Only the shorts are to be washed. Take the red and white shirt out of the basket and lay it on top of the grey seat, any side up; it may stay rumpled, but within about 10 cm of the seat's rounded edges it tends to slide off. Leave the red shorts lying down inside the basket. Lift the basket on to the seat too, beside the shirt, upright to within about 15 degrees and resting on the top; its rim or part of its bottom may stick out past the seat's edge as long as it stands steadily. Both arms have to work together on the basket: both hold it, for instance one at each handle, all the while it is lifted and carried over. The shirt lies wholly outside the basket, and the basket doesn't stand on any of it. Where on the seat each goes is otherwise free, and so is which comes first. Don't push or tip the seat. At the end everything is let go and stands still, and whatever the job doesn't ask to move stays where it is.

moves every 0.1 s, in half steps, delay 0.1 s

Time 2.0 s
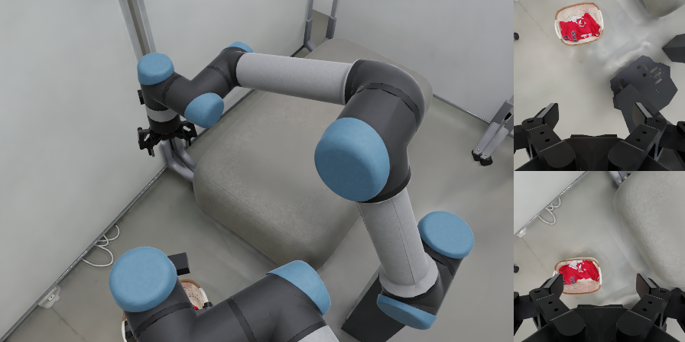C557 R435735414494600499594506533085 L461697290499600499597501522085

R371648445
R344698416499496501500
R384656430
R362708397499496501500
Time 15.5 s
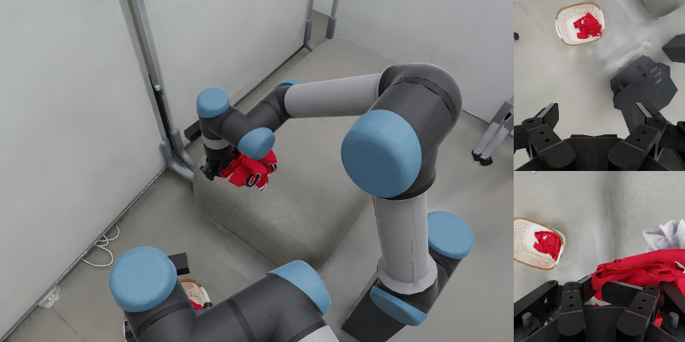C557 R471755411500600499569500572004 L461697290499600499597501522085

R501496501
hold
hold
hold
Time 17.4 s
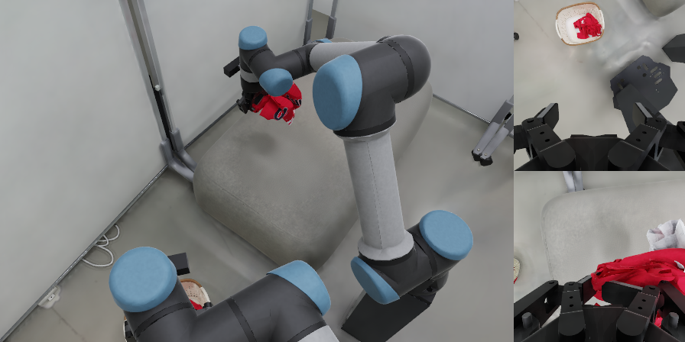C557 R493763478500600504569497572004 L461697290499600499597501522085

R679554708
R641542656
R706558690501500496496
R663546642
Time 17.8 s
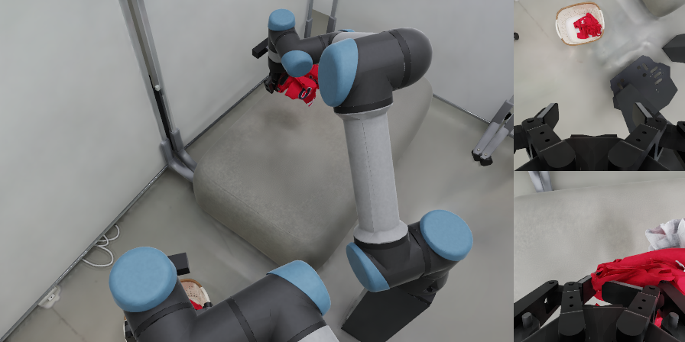C557 R516769507502600506569494572004 L461697290499600499597501522085

R740564678503500494496
R684550629
R727558637
R731558625501500496497
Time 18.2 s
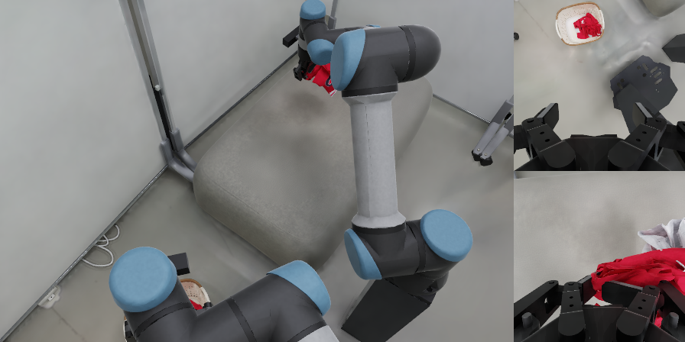C557 R543776528504600507569492572004 L461697290499600499597501522085

R677546591
R642538567
R581524535
R537514517
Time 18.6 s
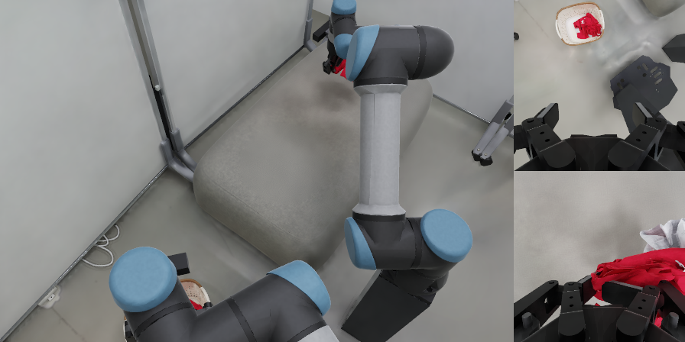C557 R569782542505600508569491572004 L461697290499600499597501522085

R507506504
R490502496
R482500493
R477500492
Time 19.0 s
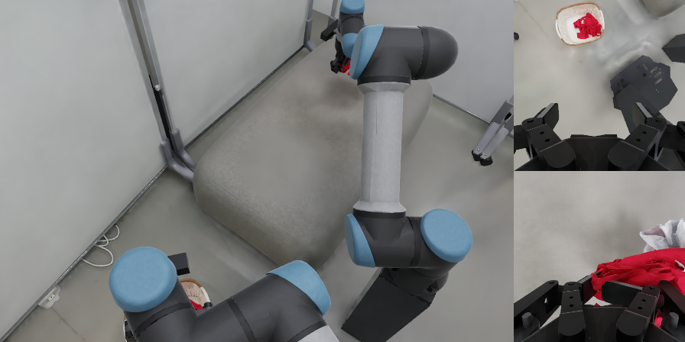C557 R574783544506600508569490572004 L461697290499600499597501522085

R477500492
R480498492
R486498494
R492496497
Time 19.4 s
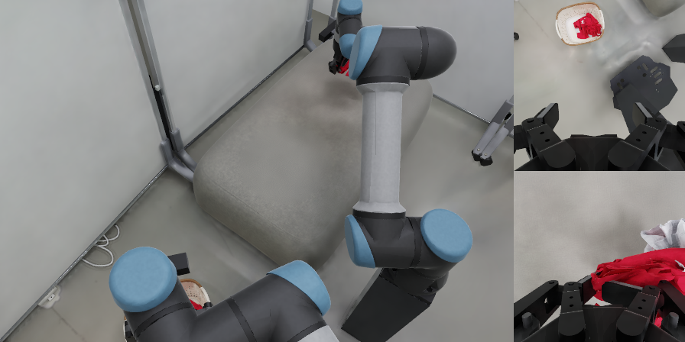C557 R572784543505600507569491572004 L461697290499600499597501522085

R497494500
R501494501
R503494503
R504496504
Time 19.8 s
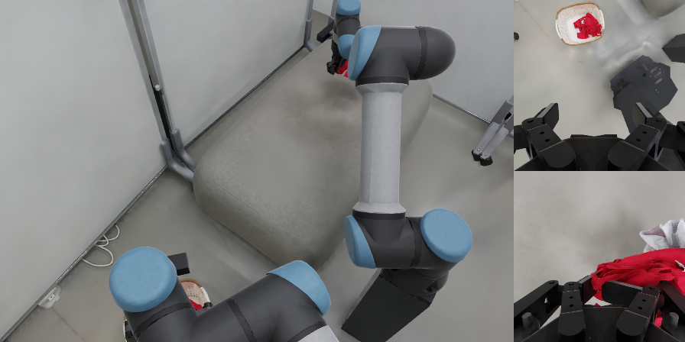C557 R571784543505600507569491572003 L461697290499600499597501522085

R506498503
R504498501
R504500501
R503500503
hold
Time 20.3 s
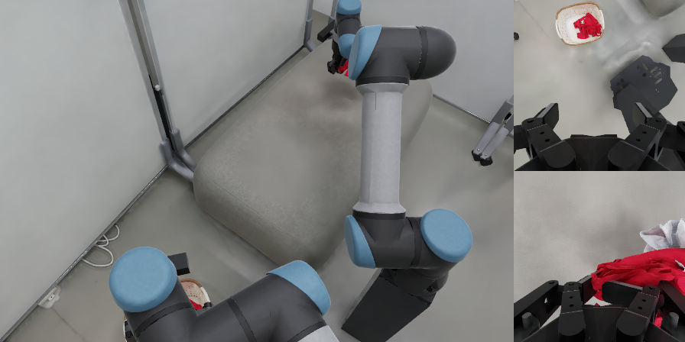C557 R571783543505600508569491572003 L461697290499600499597501522085

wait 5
R499554501
R499650501
R499700499
R499678496
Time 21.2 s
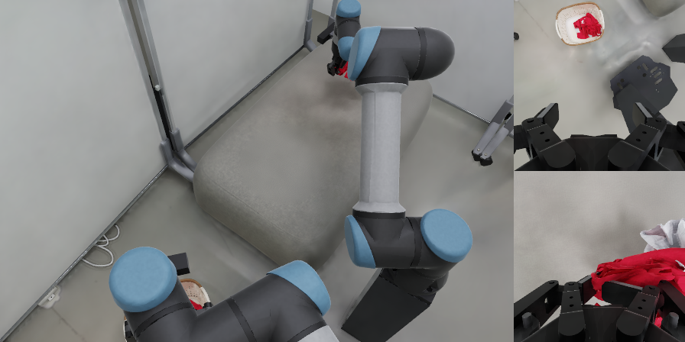C557 R571789544505600508569491572003 L461697290499600499597501522085

R500630494
R499576493
R499540496
R499522496
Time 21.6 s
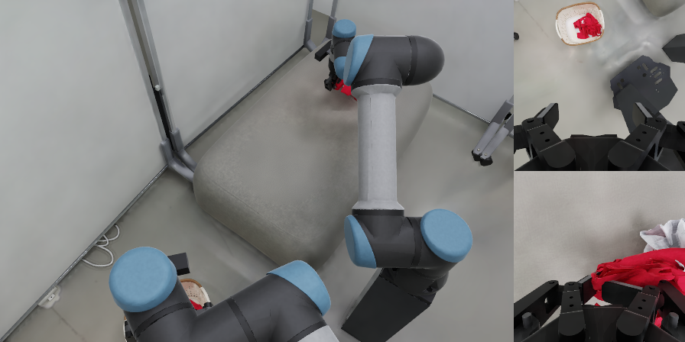C557 R571806543505600508569491572003 L461697290499600499597501522085

R500512497
R499504499
hold
R500494500
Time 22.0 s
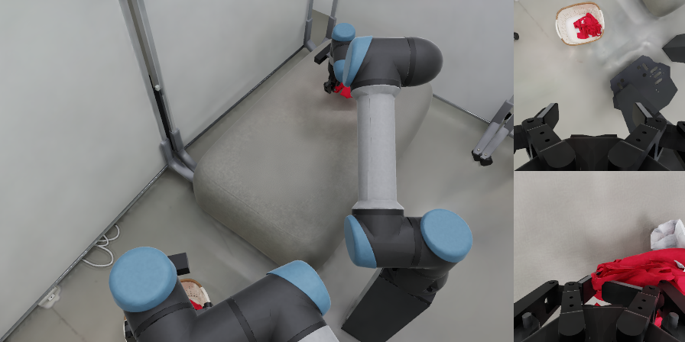C557 R571809543505600508569491572003 L461697290499600499597501522085

R500494500
R500494500
R500494500
R500494500
R499494501
R499494501
R500496500
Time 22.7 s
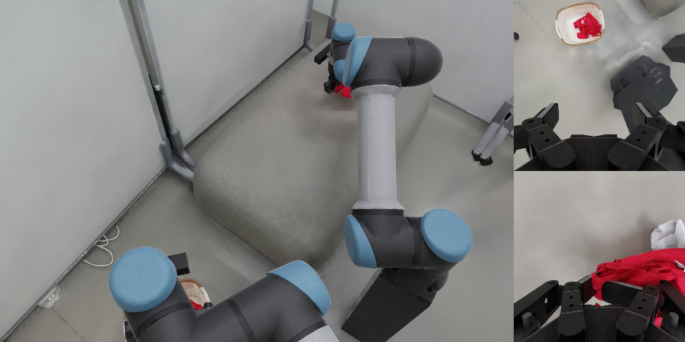C557 R571809543505600507569491572003 L461697290499600499597501522085

hold
hold
hold
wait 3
R500500500501500499540
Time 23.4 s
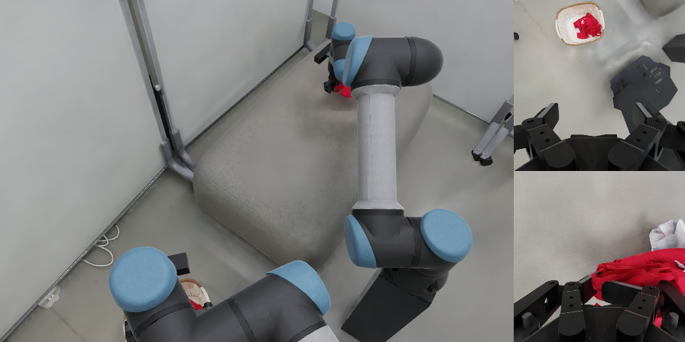C557 R571808543505600508569491572003 L461697290499600499597501522085

R500500500501500499540
R500500500500500500540
R500500500500500500540
R500500500500500500540
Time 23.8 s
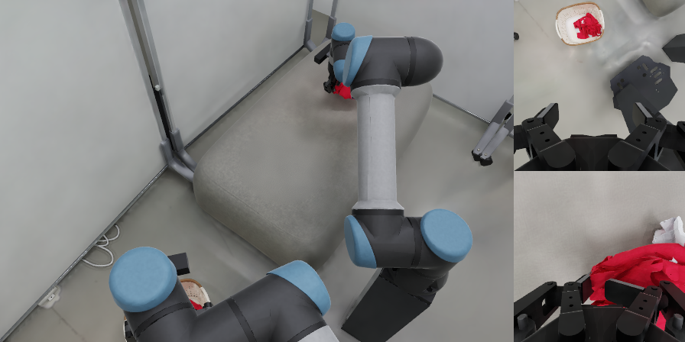C557 R571808543506600508569490572021 L461697290499600499597501522085

R500500500500500500533
R500500500500500500519
R500500500500500500518
R500500500500500500511
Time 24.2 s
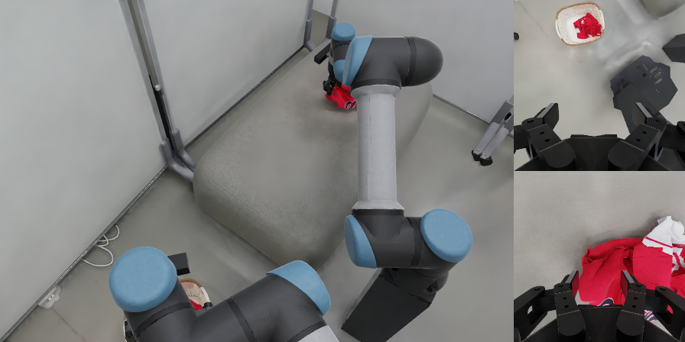C557 R571808543506600508569490572054 L461697290499600499597501522085

hold
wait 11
R500472500
R500446500
R493406490
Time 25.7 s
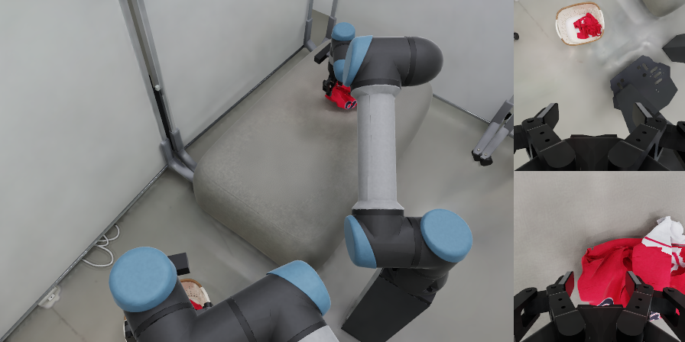C557 R571807543506600508569490572061 L461697290499600499597501522085

R486378477
R466366449499506501500
R450362422497510503500
R434372396497514503500
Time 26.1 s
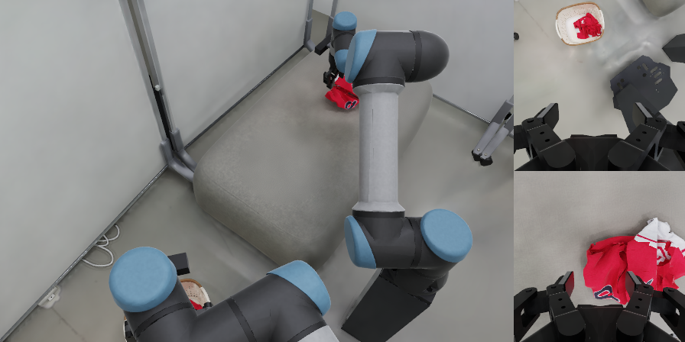C557 R570794541506600508570490571061 L461697290499600499597501522085

R444406411497512503500
R436414400497514503500
R430418391497514503500
R422412377497516503500
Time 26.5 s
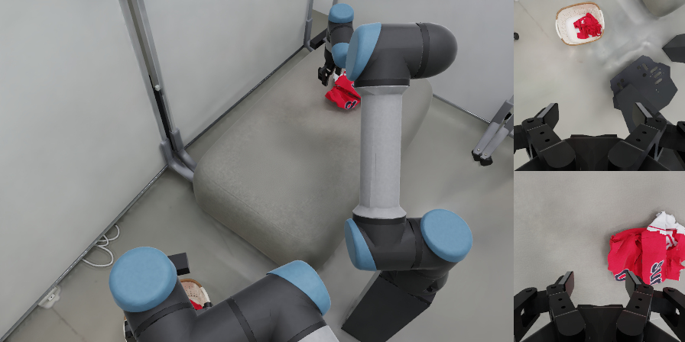C557 R562781529505600507573492567061 L461697290499600499597501522085

R414406367496518504500
R433428394497514503500
R432426393497514503500
R429424387497514503500
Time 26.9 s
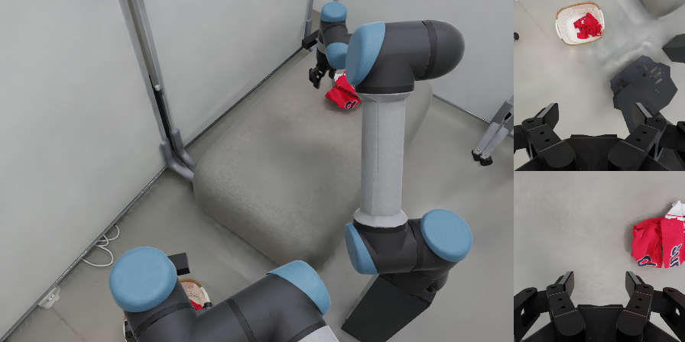C557 R553770515504600505578494562061 L461697290499600499597501522085

R422416377496516504500
R416408366496518504500
R433428394497514503500
R433426391497514503500
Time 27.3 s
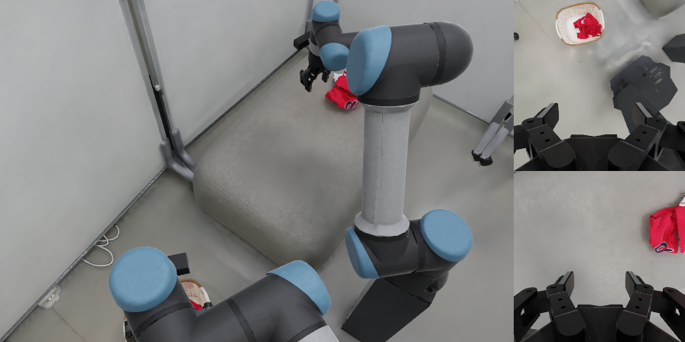C557 R544760501503600504582495557061 L461697290499600499597501522085

R432426390496514501500
R424420383496514501500
R423418382494516503500
R424420383496516504500
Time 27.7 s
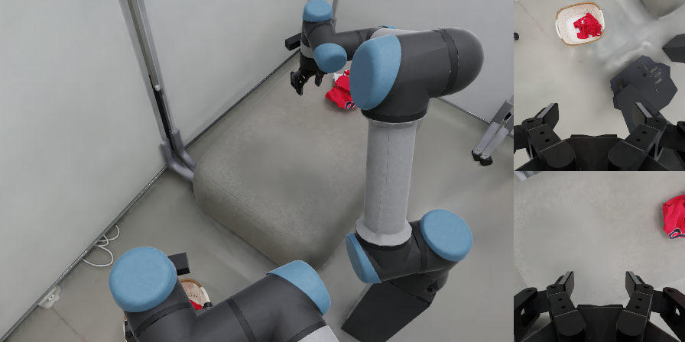C557 R536751488502600503585497552061 L461697290499600499597501522085

R432426390497514503500
R437432398497514503500
R444440411497512503500
R450446420497510503500
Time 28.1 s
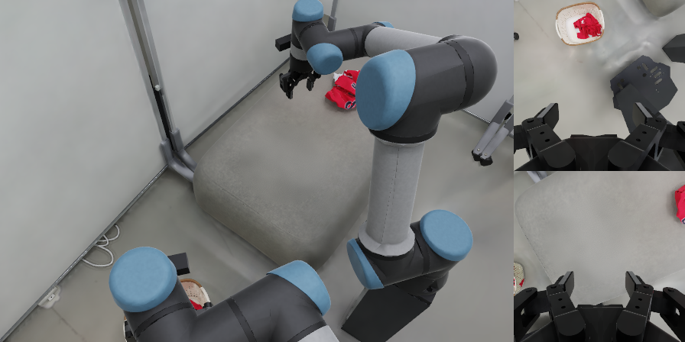C557 R527741475501600501588498547061 L461697290499600499597501522085

R459456434497508503500
R464464442499506501500
R471472455
R477478463497504500500
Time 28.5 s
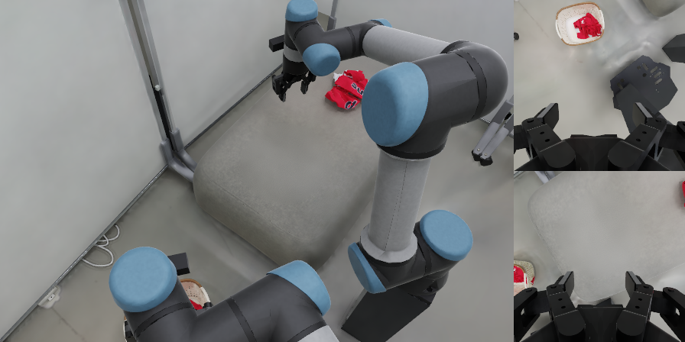C557 R522735467500600501590500544061 L461697290499600499597501522085

R486486475
R491492483
R494496492
R496498496
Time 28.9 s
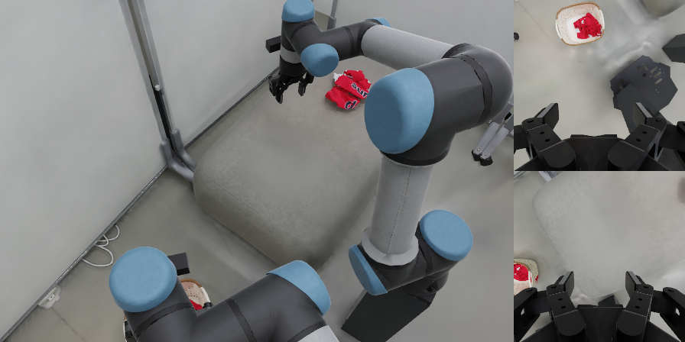C557 R520733463500600500590500543061 L461697290499600499597501522085

hold
hold
hold
hold
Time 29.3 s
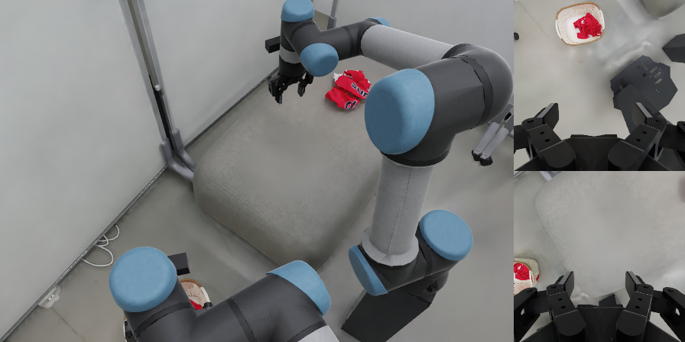C557 R519733463500600499591500542061 L461697290499600499597501522085

hold
R492508500
R465532499
R424568492
R373614481
R323662460
R348640463
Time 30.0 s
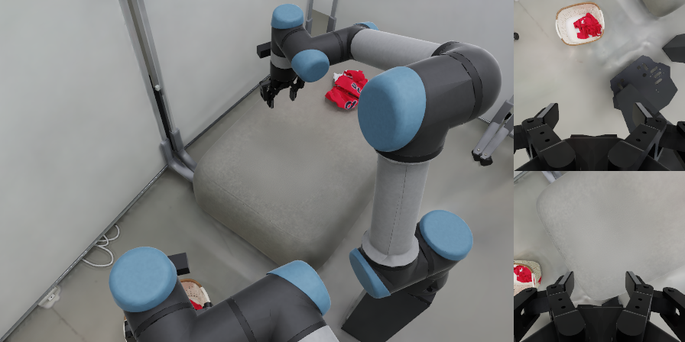C557 R511740462500600500591500542061 L461697290499600499597501522085

R320678434
R294716398
R331682409
R310724365
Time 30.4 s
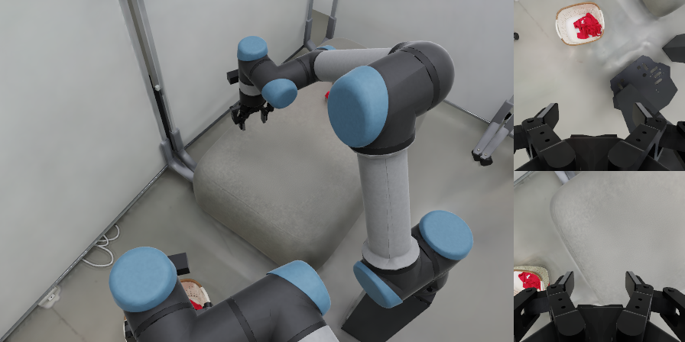C557 R489760455500600500591500542061 L461697290499600499597501522085

R361670390
R341716342
R383668373
R368718318
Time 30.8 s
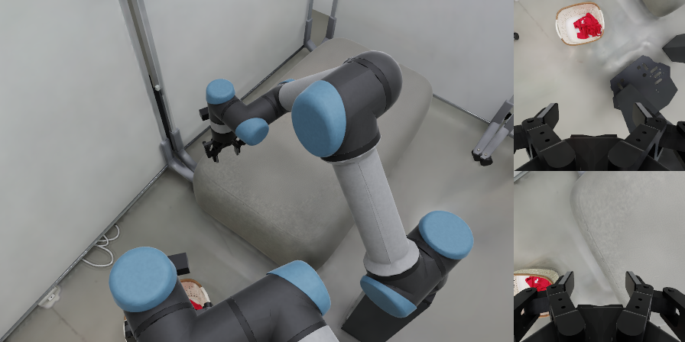C557 R469783441500600500591500542061 L461697290499600499597501522085

R405670355
R397718300
R428670342
R430712290
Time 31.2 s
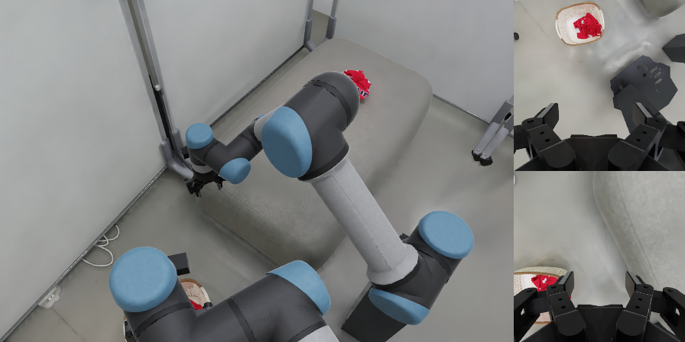C557 R455806421500600500591500542061 L461697290499600499597501522085

R454664333
R464700289
R478654337
R491682302
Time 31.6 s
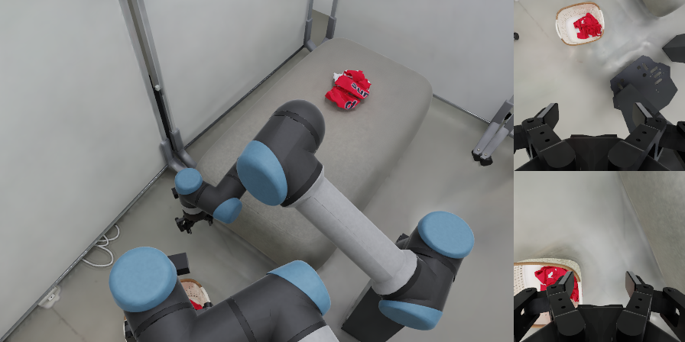C557 R448827399500600500591500542061 L461697290499600499597501522085

R501638349
R513658325
R527660319
R536656324
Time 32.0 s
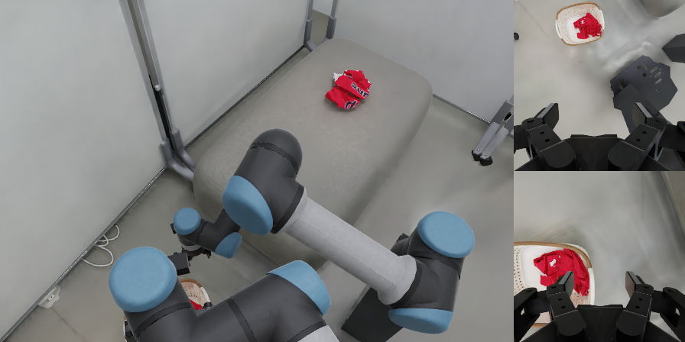C557 R447846378500600500591500542061 L461697290499600499597501522085

R536628356
R529590399
R521556439
R514532469
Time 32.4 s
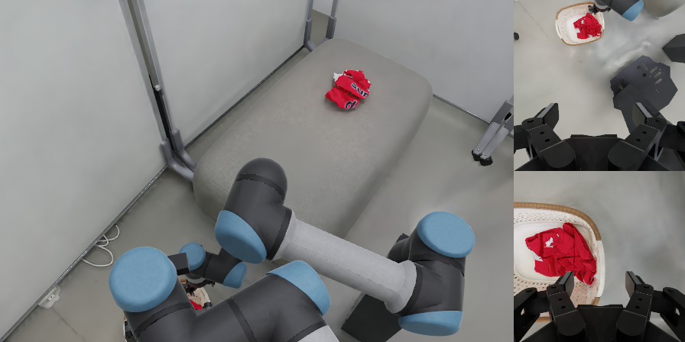C557 R450861361500600500591500542061 L461697290499600499597501522085

R510518484
R507512493
R506508497
R504504499
